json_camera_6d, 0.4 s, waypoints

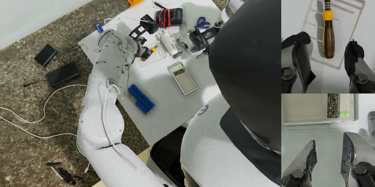R 224 -158 933, -49 55 67, -45 -82 35, 27. L 22 -187 964, 44 -15 89, 68 70 -21, 35. Camera 970, -1 -28 -96
{"right": {"position": [0.224, -0.158, 0.933], "rotation": [-0.747, 0.131, -0.652, -0.450, -0.822, 0.350], "gripper": 0.027}, "left": {"position": [0.022, -0.187, 0.964], "rotation": [0.591, -0.693, -0.412, 0.678, 0.704, -0.211], "gripper": 0.035}}

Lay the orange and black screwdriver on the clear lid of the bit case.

{"right": {"position": [0.224, -0.158, 0.933], "rotation": [-0.746, 0.131, -0.653, -0.450, -0.822, 0.350], "gripper": 0.027}, "left": {"position": [0.022, -0.188, 0.954], "rotation": [0.584, -0.694, -0.421, 0.679, 0.702, -0.214], "gripper": 0.036}}
